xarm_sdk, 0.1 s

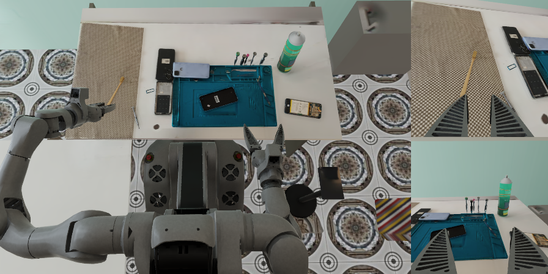R 366 -266 201, 93 -2 -36, -2 -100 0, 119. L 516 345 77, 52 -28 -81, -21 -96 19, 44. Camera -6 -43 1244, 31 -1 -95, -2 -100 1
right.set_servo_cartesian([365.9, -266.5, 201.2, 179.6, -68.7, -1.0])
right.set_gripper_position(845)
left.set_servo_cartesian([515.5, 345.5, 77.1, 166.8, -34.0, -5.1])
left.set_gripper_position(310)

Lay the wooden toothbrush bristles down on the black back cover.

right.set_gripper_position(844)
left.set_servo_cartesian([536.2, 363.9, 71.5, 176.0, -32.1, -17.7])
left.set_gripper_position(301)
